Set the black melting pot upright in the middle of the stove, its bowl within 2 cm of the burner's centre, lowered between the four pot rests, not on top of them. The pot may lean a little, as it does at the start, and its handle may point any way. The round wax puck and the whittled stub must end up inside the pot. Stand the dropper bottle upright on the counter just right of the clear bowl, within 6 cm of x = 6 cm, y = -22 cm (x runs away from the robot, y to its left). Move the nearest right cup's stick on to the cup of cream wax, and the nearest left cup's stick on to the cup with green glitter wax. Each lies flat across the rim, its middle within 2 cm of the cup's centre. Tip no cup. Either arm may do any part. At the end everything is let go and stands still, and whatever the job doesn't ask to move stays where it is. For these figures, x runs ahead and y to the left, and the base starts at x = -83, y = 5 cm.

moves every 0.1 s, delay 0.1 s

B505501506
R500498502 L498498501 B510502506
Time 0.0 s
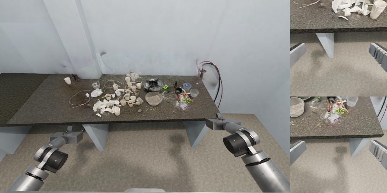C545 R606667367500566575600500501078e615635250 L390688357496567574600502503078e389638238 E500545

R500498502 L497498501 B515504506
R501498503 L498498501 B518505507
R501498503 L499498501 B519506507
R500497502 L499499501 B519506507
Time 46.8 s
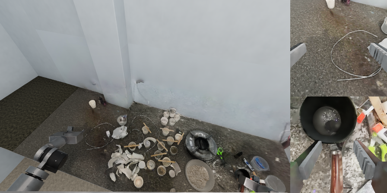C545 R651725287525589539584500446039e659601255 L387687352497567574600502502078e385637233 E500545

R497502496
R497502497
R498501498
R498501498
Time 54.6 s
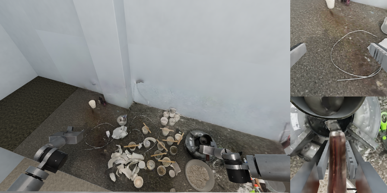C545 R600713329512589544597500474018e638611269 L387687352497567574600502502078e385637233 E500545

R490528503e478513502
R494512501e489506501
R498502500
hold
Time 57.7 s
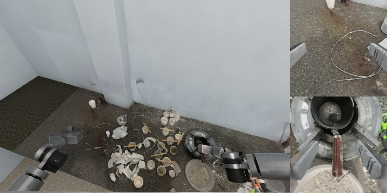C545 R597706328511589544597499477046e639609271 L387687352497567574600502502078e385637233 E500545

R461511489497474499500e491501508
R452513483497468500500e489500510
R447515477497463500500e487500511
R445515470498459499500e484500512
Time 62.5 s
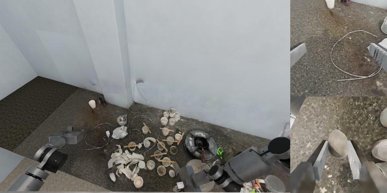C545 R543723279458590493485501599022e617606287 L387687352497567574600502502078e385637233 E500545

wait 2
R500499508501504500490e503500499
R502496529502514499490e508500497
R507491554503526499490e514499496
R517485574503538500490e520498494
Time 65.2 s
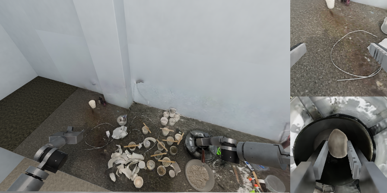C545 R600718348497591542600500505022e632610275 L387687352497567574600502502078e385637233 E500545

hold
hold
hold
R499500500500500500514
R500500500500500500513
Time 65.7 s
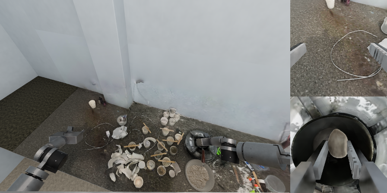C545 R600718348497591542600500506028e632610275 L387687352497567574600502502078e385637233 E500545

R500500500500500500506
hold
hold
hold
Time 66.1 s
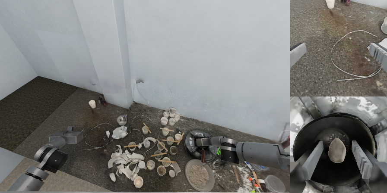C545 R600718348497591542600500506035e632610275 L387687352497567574600502502078e385637233 E500545

R500494499
R501488499
R501487499500501499500
R502487500
R501493500
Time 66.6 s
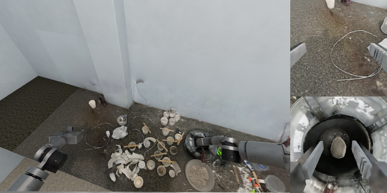C545 R600713347498591541600500505035e634608275 L387687352497567574600502502078e385637233 E500545

R501498500
hold
hold
hold
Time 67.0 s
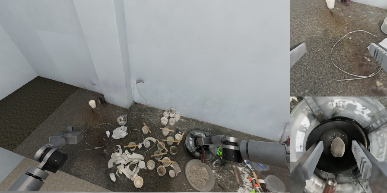C545 R600713346498591542600500505035e636607275 L387687352497567574600502502078e385637233 E500545

R500494499500499500520
R500488499500499500520
R501487499
R501487498
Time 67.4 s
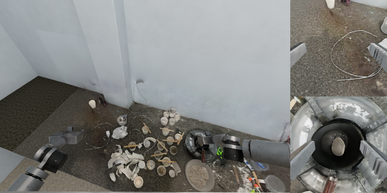C545 R600709346498591541600500506055e638606275 L387687352497567574600502502078e385637233 E500545

R500490499
R500490499
R501488499
R502487499
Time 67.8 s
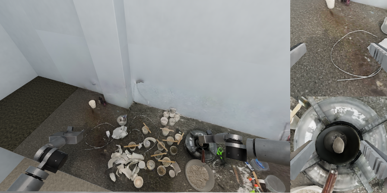C545 R600704345498591542600500506055e641604275 L387687352497567574600502502078e385637233 E500545

R501486498
R501491499
R501497500
hold
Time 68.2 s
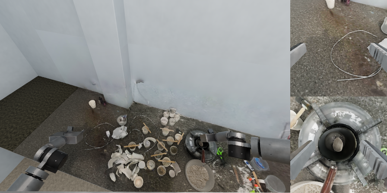C545 R600700345498591542600500506055e642602275 L387687352497567574600502502078e385637233 E500545

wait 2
R487505493500494500500e496503501
R451519474498479498500e485509505
R415533447497463497500e470515510
R395535423497453499500e462518511
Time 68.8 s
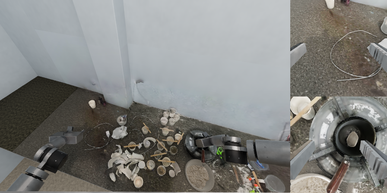C545 R581707334488592538594498535055e636605277 L387687352497567574600502502078e385637233 E500545

R397531408497450500500e459519508
R419522414498458501500e464516505
R451512440498473501500e476510502
R482504477499490500500e490504501
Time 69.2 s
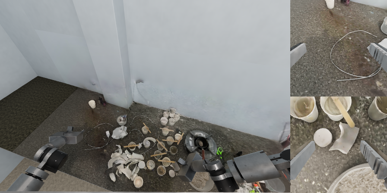C545 R546717300469593520556501583055e624611279 L387687352497567574600502502078e385637233 E500545

R497501496
hold
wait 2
R499505501e498502499
R496517501e490508496
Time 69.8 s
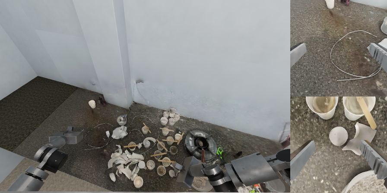C545 R546718300470593520555500583055e620613279 L387687352497567574600502502078e385637233 E500545

R494528501e482513493
R491533501e477516490
R491532502e475516488
R491525500e478513489
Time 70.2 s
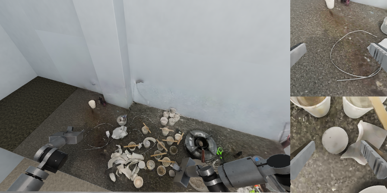C545 R543731302469593521556500583055e613618276 L387687352497567574600502502078e385637233 E500545

R493515499e486508493
R496506499e495503497
hold
hold
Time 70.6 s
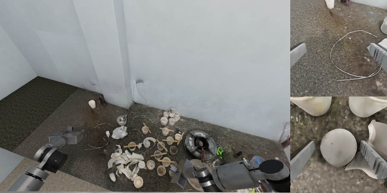C545 R541735301469593520556500583055e609620273 L387687352497567574600502502078e385637233 E500545

hold
hold
R500500499500499500460
R500500500500499500460
R500500500500500500462
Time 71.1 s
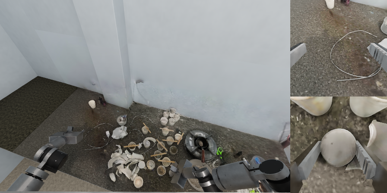C545 R541735301469593520555500583040e608620273 L387687352497567574600502502078e385637233 E500545

R501500500500500500462
R500500500500500500462
R501494499
R503488499
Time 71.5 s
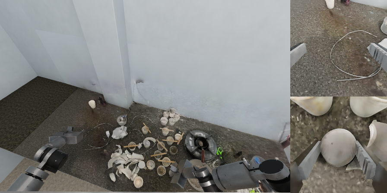C545 R541734300469593519555501583040e610620274 L387687352497567574600502502078e385637233 E500545

R505487501
R505487501
R505487501
R504487501
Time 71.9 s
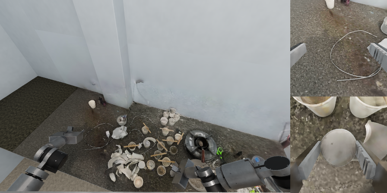C545 R542729300469593519555501583040e614618276 L387687352497567574600502502078e385637233 E500545

R503490500501500501490
R503489500
R502487501
R501487501
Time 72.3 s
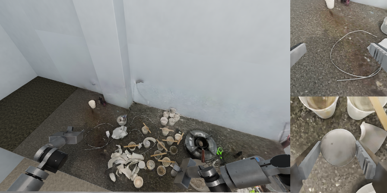C545 R543723300468593520555501584040e618615277 L387687352497567574600502502078e385637233 E500545

R501486500
R501486500
R501487501
R501489501
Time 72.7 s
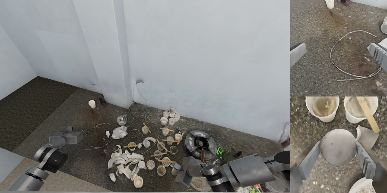C545 R544717300468593520555501583040e621613279 L387687352497567574600502502078e385637233 E500545

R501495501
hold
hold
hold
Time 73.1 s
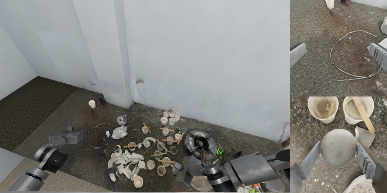C545 R544716300468593520555501583039e623612279 L387687352497567574600502502078e385637233 E500545

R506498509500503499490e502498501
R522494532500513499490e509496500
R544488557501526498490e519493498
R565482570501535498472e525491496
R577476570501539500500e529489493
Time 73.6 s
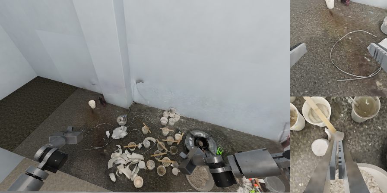C545 R561711321479593530580499560000e628610278 L387687352497567574600502502078e385637233 E500545

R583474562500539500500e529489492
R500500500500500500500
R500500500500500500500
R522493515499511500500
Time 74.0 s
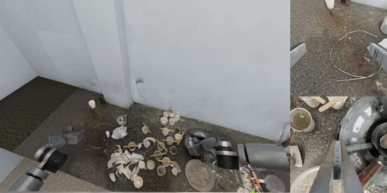C545 R576706332487593534593499537000e634608276 L387687352497567574600502502078e385637233 E500545

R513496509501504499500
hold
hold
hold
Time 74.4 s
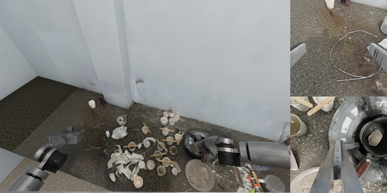C545 R581705336490593536594497533000e635607276 L387687352497567574600502502078e385637233 E500545

hold
R496501496500499500540
R492502492499498499540
R491502490499498499539
R490502490500497499517
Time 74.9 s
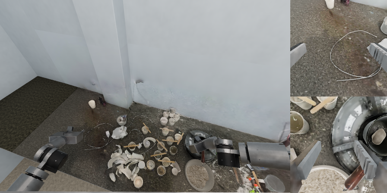C545 R578705333490593535594497535053e634608276 L387687352497567574600502502078e385637233 E500545

R491503490500497498500
R491503490500498498500
R490502490500497499500
R494501494
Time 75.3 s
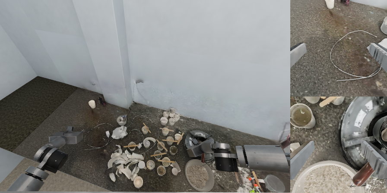C545 R574706329491593534592495539057e632609276 L387687352497567574600502502078e385637233 E500545

R495502495500499499500
R492502492500498499500
R491502490500497499500
R491503490500497498500
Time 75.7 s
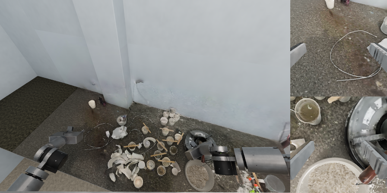C545 R571707326491594534591493542057e630611276 L387687352497567574600502502078e385637233 E500545

R490503489
R491502490500498499500
R491503490500497499500
R490504490500497499500
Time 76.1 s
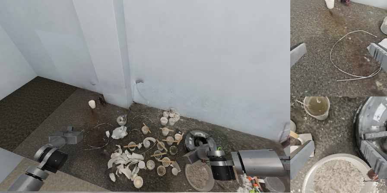C545 R567708321492594534589492545057e628612275 L387687352497567574600502502078e385637233 E500545

R491504490499497498500
R491504490499497498500
R491504490500497499500
R491504490500497499500
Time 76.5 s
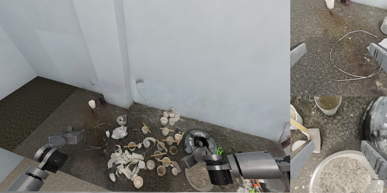C545 R563710317493594533587490549057e625614275 L387687352497567574600502502078e385637233 E500545

R491504491500497499500
R491504491500497498500
R492505491
R491507491500498499500
